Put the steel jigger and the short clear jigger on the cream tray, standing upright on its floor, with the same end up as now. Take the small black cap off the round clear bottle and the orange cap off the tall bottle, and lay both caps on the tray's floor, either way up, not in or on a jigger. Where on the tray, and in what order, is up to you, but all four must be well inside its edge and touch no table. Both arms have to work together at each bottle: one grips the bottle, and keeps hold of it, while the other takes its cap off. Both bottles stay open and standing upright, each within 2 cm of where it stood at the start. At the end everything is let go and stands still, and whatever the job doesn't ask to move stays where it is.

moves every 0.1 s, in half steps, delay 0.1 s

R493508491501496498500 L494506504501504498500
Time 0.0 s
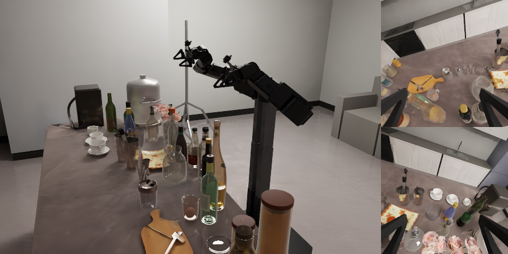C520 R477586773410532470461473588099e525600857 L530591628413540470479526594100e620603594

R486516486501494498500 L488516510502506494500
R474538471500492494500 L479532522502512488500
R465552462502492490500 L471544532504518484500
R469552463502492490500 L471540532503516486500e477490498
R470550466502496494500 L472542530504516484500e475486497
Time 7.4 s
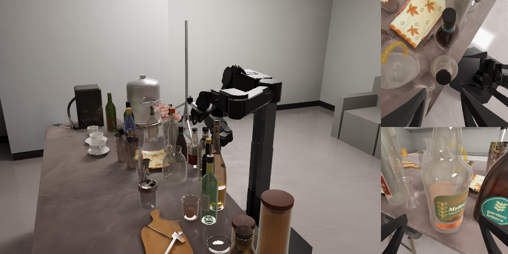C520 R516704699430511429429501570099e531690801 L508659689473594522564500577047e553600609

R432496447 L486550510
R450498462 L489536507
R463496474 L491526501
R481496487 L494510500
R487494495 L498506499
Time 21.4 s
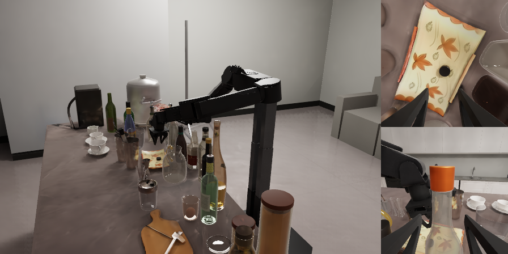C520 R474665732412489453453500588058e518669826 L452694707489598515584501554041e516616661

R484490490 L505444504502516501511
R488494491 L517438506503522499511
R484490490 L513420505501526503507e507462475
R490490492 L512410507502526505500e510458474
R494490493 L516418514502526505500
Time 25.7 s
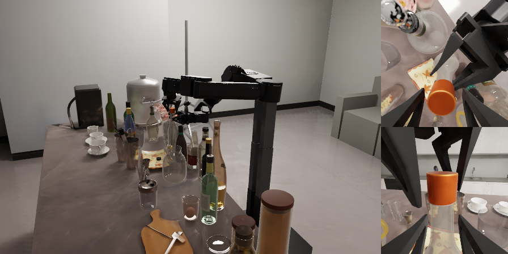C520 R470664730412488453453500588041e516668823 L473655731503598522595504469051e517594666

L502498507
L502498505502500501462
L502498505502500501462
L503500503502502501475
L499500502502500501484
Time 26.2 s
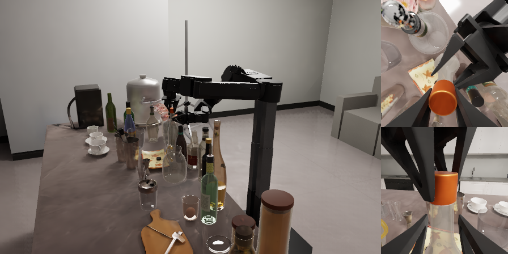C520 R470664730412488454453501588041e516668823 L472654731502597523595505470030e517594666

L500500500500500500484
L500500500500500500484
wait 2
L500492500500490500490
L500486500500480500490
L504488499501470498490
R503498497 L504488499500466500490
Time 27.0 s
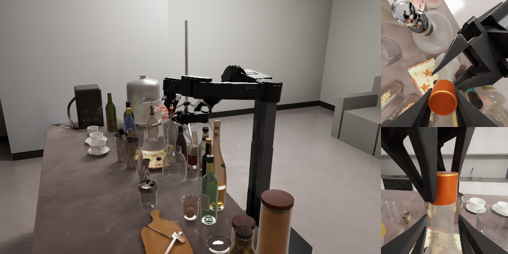C520 R469664731412488455454500589041e516668823 L472654731499597523599504484030e517593664

R503498497 L504488499499464502490
R503498497 L504488499499464502490
R505498498 L506488500501464503490
R505500498 L504488499502462501490
R503498497 L504488499500462500490
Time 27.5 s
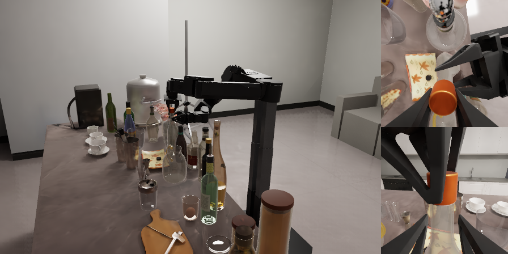C520 R469664731412488455454500589041e516668823 L472654732491597521598504521030e519592659

R503498497 L504488499499464502490
R503498497 L504490499499464502490
R505498498 L503490499499464502490
R505500498 L503490499499464502490
R503500497 L503490499499462502490
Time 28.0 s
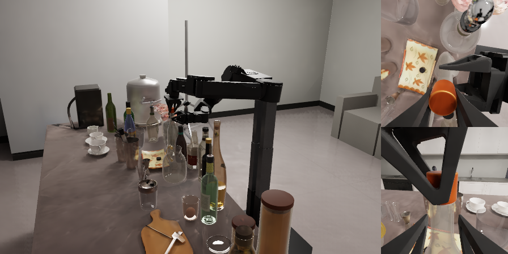C520 R469664731412488454454500589041e516668823 L472654731485597517586504551030e519591658

L503490499499464502490e503474514
L502490501497464501490e502474518
L500488500495464502490
L500490500497464501490
L500492500499462502490
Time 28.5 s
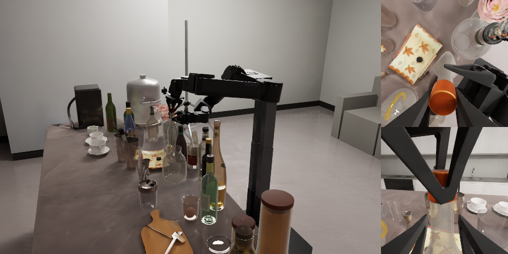C520 R469664730412488454453500588041e516668823 L472654731480598509559504581030e519588661

L500492500499462502490
L500492500499462502490
L498494499497462501490
L498490499497478501490
L498484499
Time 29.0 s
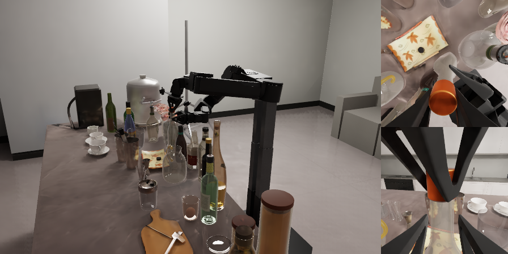C520 R469664730412488454453500588041e516669823 L473653731478597503532505595030e518588666

L496474499
L496464499
L494470500
L494484498
L497494497
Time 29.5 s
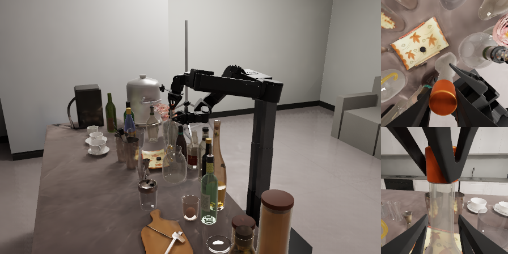C520 R470664730412488454453500588041e516669823 L473649731477597502531505595030e519585666

L497496497
L496496499
L496496499
L497494497
L496496499
L496498499
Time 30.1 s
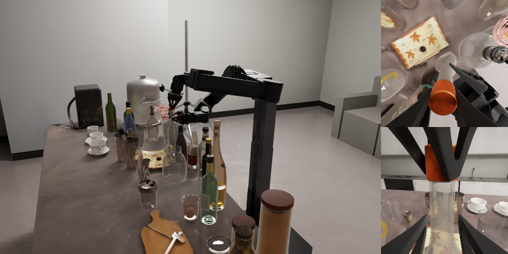C520 R470664730412488454453500588041e516669823 L473649731478597502531505595030e519585667

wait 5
L498488499
L497478497
L487466483502504501490
L481462470502508501490
L472488449503506503490
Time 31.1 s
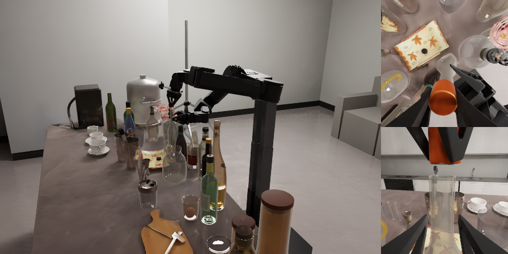C520 R470664730412488454453501588041e516669823 L471644730477597503535505594030e520582665

L462512435502504505490
L470528442e507510462
L476552451498502499490e501522475
L480566455497504501490
L479574452497502501490
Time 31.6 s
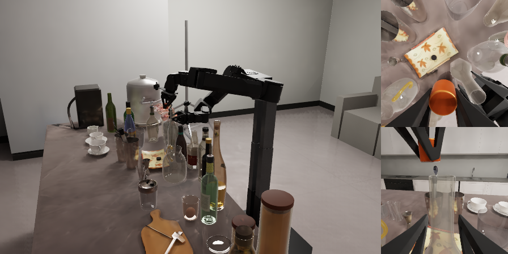C520 R470664730412488454453501588041e516669823 L462647719471596506539506592030e522583658

L489560460
R499500502500500500523 L488558468498500499490
R500500500500500500523 L482564472499504504490
R500500500500500500521 L483584464497504501490
L491570467
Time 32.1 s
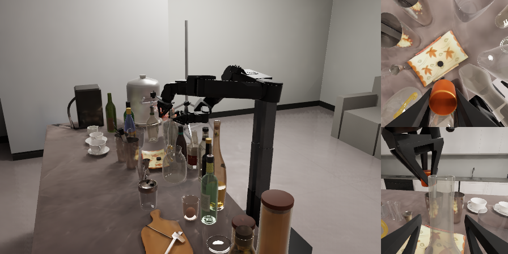C520 R470664730412488454453500588061e516669823 L457658713469595506540507591030e521590655

R505500504 L491562473
R511502506 L483566477499502502490
R514502507 L481584470499502502490e493564491
R512500507 L496574475
R523506513 L493568478499500497490
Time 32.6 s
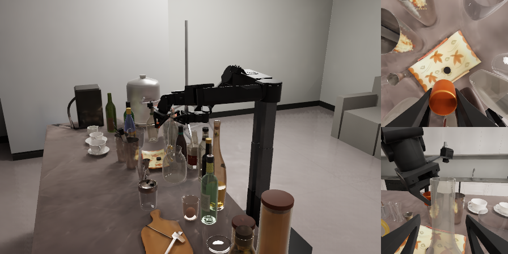C520 R470663730412488453453501588062e516669824 L452672708467594506541509591030e519600654

R532506518 L483566481497504501490
R541510521 L480582478496504501490
R530508517 L495574485
R534508519 L495570496497504497490
R542506526 L487570502497508501490
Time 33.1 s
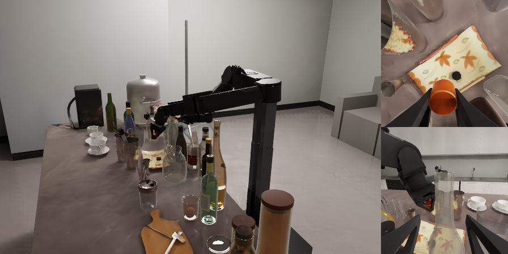C520 R477664733412487453453501588062e519670826 L446686702465594506542510590030e518610654

R551512529 L483584494496506501490
R539510521 L496574492495504496490
R530506517 L497562497496506499490e498548516
R528502517 L493550502496508501490e499544515
R528506517 L499556504499504497490
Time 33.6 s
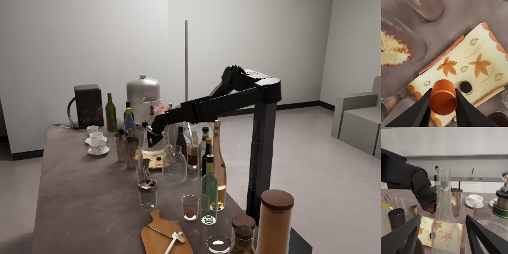C520 R485665738412487454453501588062e524670830 L441698700463593505547514587030e517618659

R525508513 L500550511
R519504511 L501536509500506500490
R515504512 L502532505
R513502511 L507532505
R513504511 L507532509497504497490
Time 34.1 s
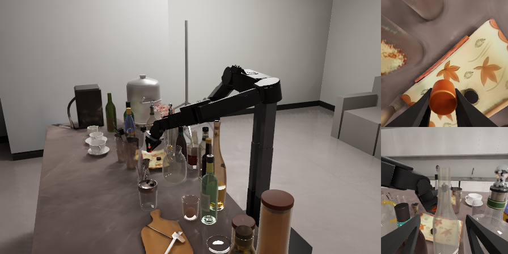C520 R489666740412487453453501588062e526670831 L439705700463593506548514586030e517623662

R514504509 L510532512497506497490
R514504509 L509532510498506499490
R512504509 L511532506498506499490
R510502508 L511526504497504497490
R506502507 L512520509
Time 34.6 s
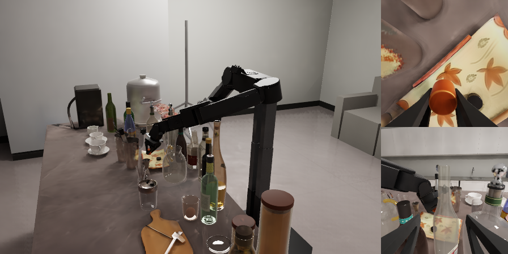C520 R491666741412487453453501588062e527670832 L438709699462592506550515585030e516626665

R504502506 L512516513
R504502506 L514516514
R504502506 L513516511
R503502503 L512514513
L509508510
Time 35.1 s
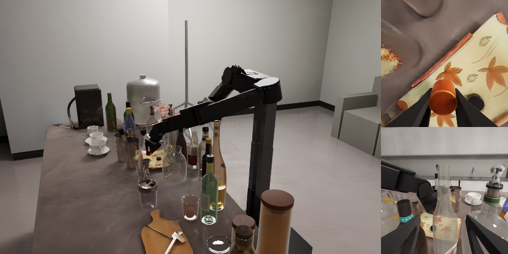C520 R491666741413488453453501588062e527670833 L439710700463593506550515585030e516627665

L504502506
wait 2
L502506501
L502510501
L504520501
L506530502
L506534502
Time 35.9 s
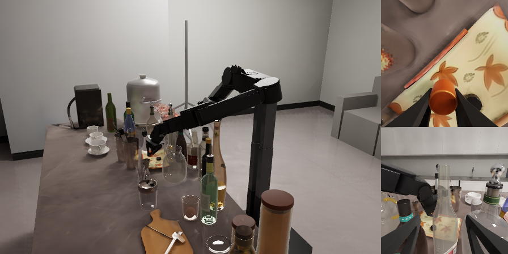C520 R491666741413488453453501588062e527670833 L440713701463593506552515584030e517628666

L502532494
L499522491
L497514490
L496506492
L496504494
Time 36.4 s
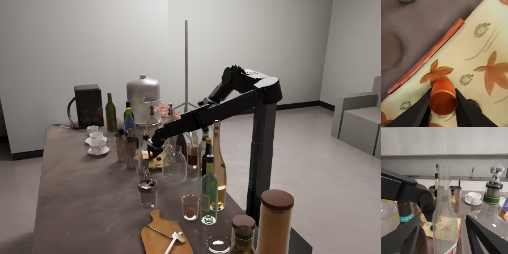C520 R491666741413488453453501588062e527670833 L441719702464593506552515584029e517632668

L496502494
L496502494
L496500494
L496500494
L497500497500500500516
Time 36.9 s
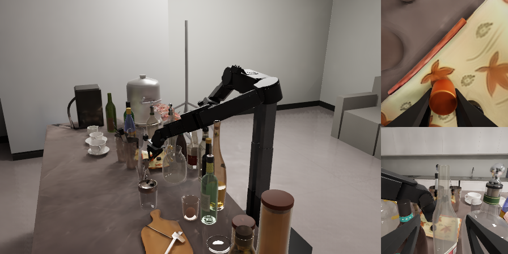C520 R491666741413488453453501588062e527670833 L441719701463593506552515584029e517632669

L499500497500500500516
L499500497500500500513
hold
hold
hold
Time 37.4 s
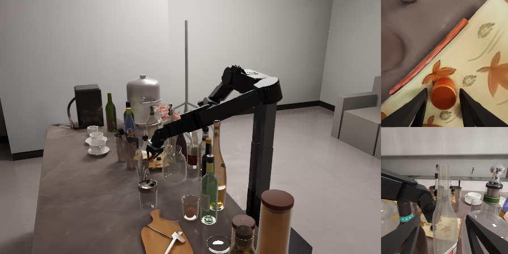C520 R491666741413488453453501588062e527670833 L441719701464593506552515584044e517632668

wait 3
L500492500
L500482500
L502456501499498497500e502482471
L502430505499498496500e500466464
L502402501503492492500
L507386494497488486500
L515380488499486480516
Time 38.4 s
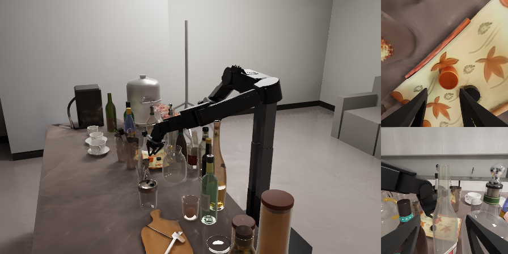C520 R491666741413488453453501588062e527670833 L443708699471596499548516586044e517626664

L523384483499484474516
L523394455501478475509
L516402438501472479500
L506432426501472485500
L495458428503474492500
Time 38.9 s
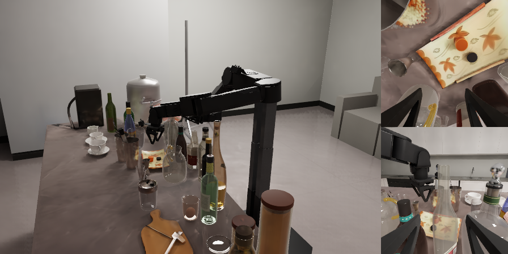C520 R491666741413488453453501588062e527670833 L449686689494599492534510594059e517612658

L493474442505476493500
L483494436504472499500
L472512430504470506500
L477518440504474506500e500506500
L485532454505476508500e501512496
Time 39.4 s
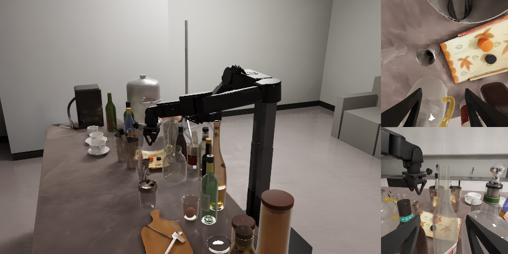C520 R491666741413488453453501588062e527670833 L446684675497600493516508598059e518611655

L484530462497480514500
L488530474502482511500
L496528477502488507500
L495520479501488509500
L494514483502488511500
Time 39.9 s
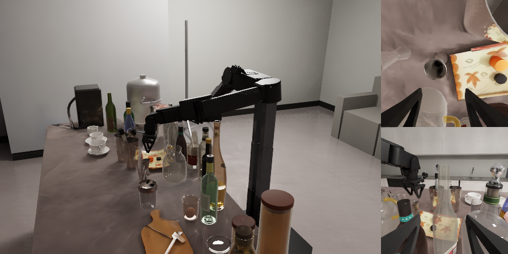C520 R491666741413488453453501588062e527670833 L442691669488599492501508600059e518615655

L498514489503492510500
L500514494502494507500
L501512504504496508500
L497510508503498510500
L501510504503498510500
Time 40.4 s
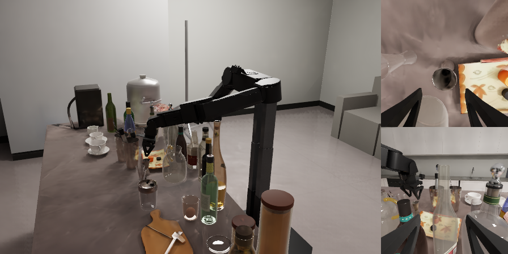C520 R491666741413488453453501588062e527670833 L440695666479597489492509599059e519617653

L504506501
L505500504
L501496504
L501494504
L501496503
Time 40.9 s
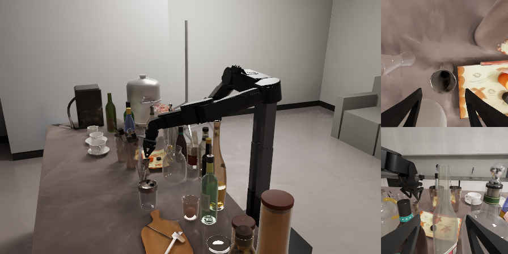C520 R491666741413488453453501588062e527670833 L440696666477597490491509599059e519619652

hold
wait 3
L499504497
L497510497
L494522493
L494538493
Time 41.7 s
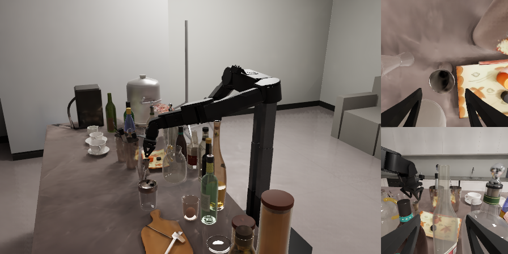C520 R491666741413488453453501588062e527670833 L440697666476597491492508599059e519619652

L494548487
L491546497
L492532499
L493522495
L496512492
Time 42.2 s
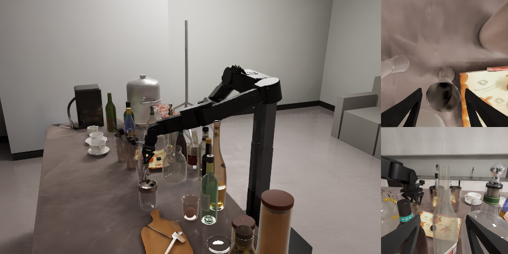C520 R491666741413488453453501588062e527670833 L438705665476597491492507599059e519625656

L499508496
L499506502
L501506504
L501506503
L501506504
L499504504
hold
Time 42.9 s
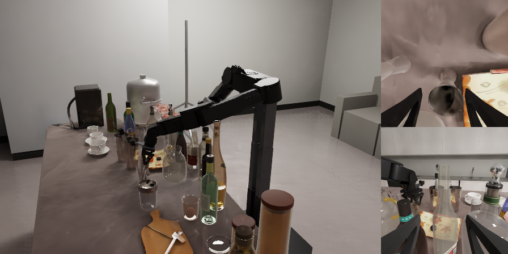C520 R491666741413488453453501588062e527670833 L438706664476597491491507599059e518625657

L500500500498498499469
L501502498499498497469
L500502500500500500482
L501500498500500500487
L503502499501500498487
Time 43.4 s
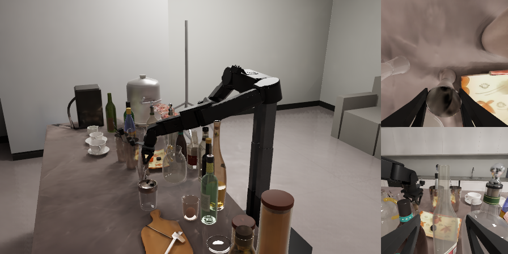C520 R491666741413488453453501588062e527670833 L437706664476597490490507599042e518625658

L500500500500500500487
L501500498
hold
L501492498
L499484497
L497462497
L495442492499504502490
L496422505500510506490
L503416522500516506490
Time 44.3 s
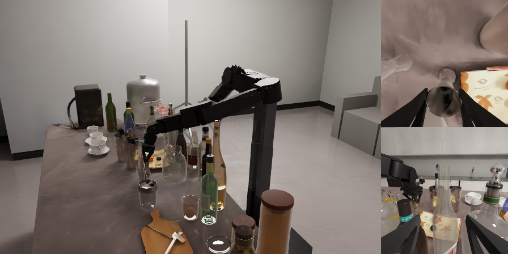C520 R491666741413488453453501588062e527670833 L438701664477597490492508599042e519622655

L516438555503524503490
L522456574505526504490
L523472570503522503490
L525484567502520501490
L522488563501520503490e501502496
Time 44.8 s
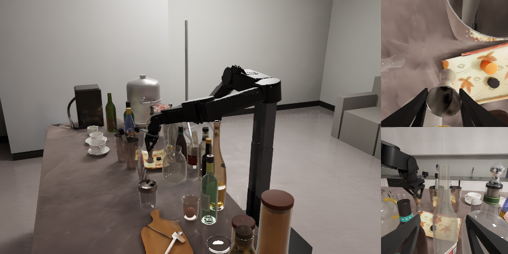C520 R491666741413488453453501588062e527670833 L443691676475597496507506600042e520615649

L520494561499518502490e500506500
L517496547504512499490
L513504541503510499490
L508506537500508500490
L510508538500510500490
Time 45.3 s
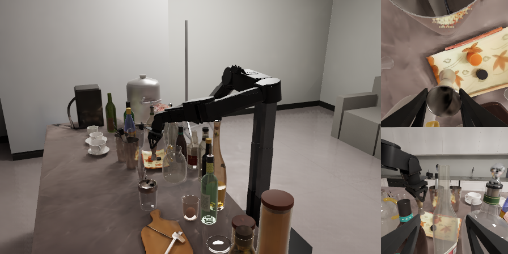C520 R491666741413488453453501588062e527670833 L446692684474596497516508598042e520616649

L510508542500510500490
L509504533500508500490
L507504528500508500490
L506506524500508500490
L507508522500508500490
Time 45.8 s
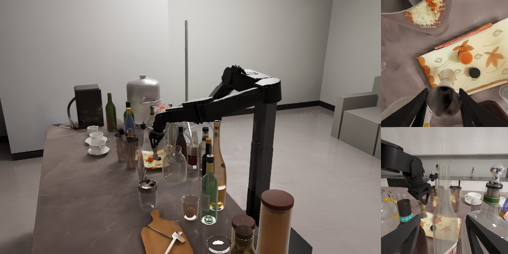C520 R491666741413488453453501588062e527670833 L448693689474597498521508598042e520617651

L506510524500508500490
L504506523500506500490
L504502518
L500498511
L500498506
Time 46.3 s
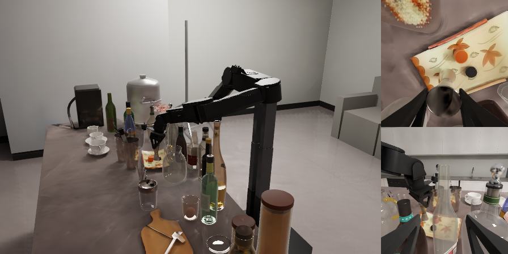C520 R491666741413488453453501588062e527670833 L449695692475597498524508597042e519618652

L500498506
L500498506
L500498506
L500498506
L500498506
L501498504
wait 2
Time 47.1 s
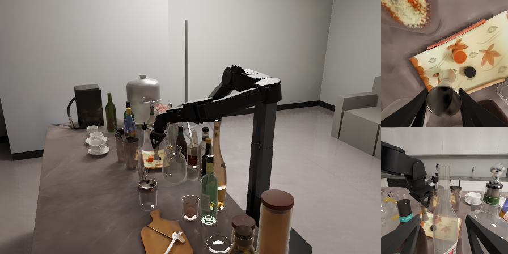C520 R491666741413488453453501588062e527670833 L449695692475597498524508597042e519618652

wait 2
L500502500
L500508500
L502518501
L506528500
L507536498
L505536493
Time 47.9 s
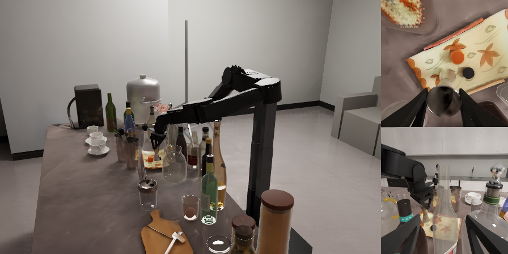C520 R491666741413488453453501588062e527670833 L449698694474597499526507596042e519620653

L503526492
L500518489
L496510488
L496508488
L498508489
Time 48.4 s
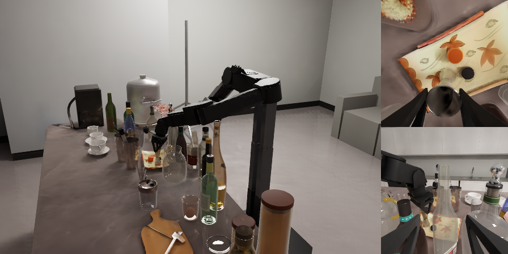C520 R491666741413488453453501588062e527670833 L450702695475597500526507596042e519622653

L498506489
L498506489
L497504490
L498502493500498500520
L499502497500500500520
L501502498500500500516
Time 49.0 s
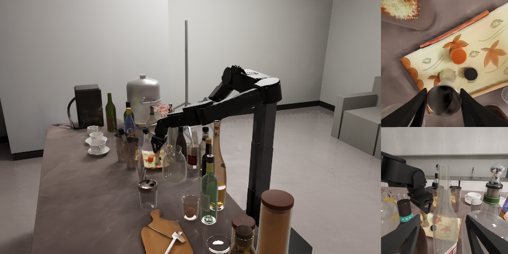C520 R491666741413488453453501588062e527670833 L450702693475597499525508596052e519623654

hold
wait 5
L500490500
L500482500
L502456501498504499500
L501432503497506501500
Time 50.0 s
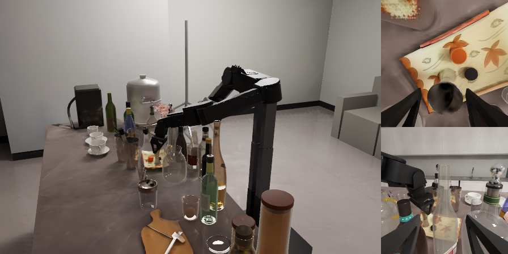C520 R491666741413488453453501588062e527670833 L451702693476597498526508596061e519620652

L508404496495514502500
L521398490491522501500
L536400483485530499500
L548406479482536498500
L560418475482538498500e533430444
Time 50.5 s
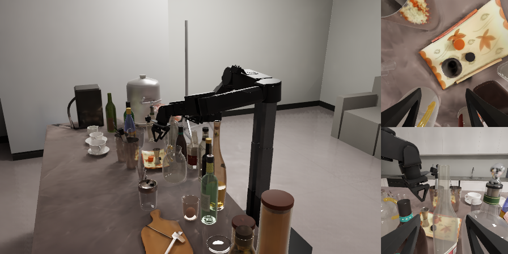C520 R491666741413488453453501588062e527670833 L455682690476597494540516590061e522607646

L569426470484538498500e541434440
L574446472489532496491
L570452472486530497491
L561462478488526498495
L566472477490526498500
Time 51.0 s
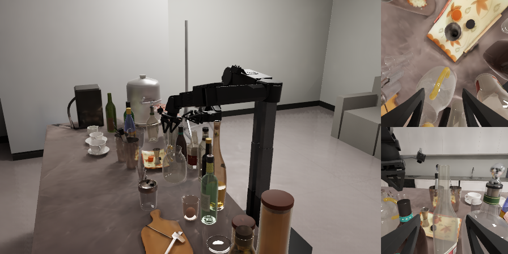C520 R491666741413488453453501588062e527670833 L471668682476596487564526572052e531592634

L570474472489526500500
L575478470487526500500e544448467
L577484475488526498500e541454470
L579488476488528498500
L579496476490526498500
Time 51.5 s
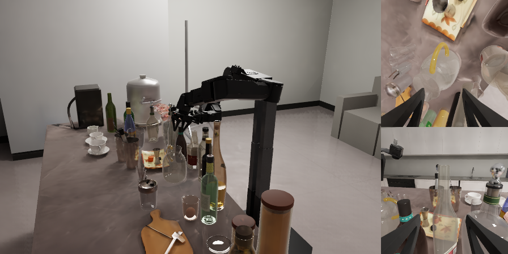C520 R491666741413488453453501588062e527670833 L485665675473595482577532556052e539585627

L582506475490526498500
L581510483490528498500
L575514487490526498500
L572524488488526498500e527522467
L572530490488528498500e522536468
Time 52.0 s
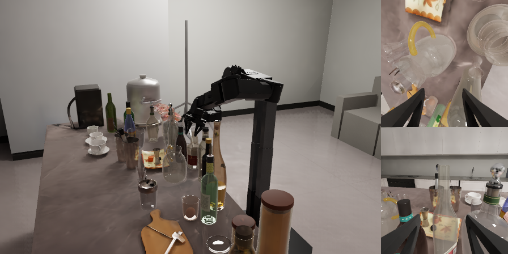C520 R491666741413488453453501588062e527670833 L500668669468592478586538534052e546584619

L567538497494522493500
L559542500491524497500
L552550498485528499500
L555550501490520492500e502558482
L544554501488520493500e499570485
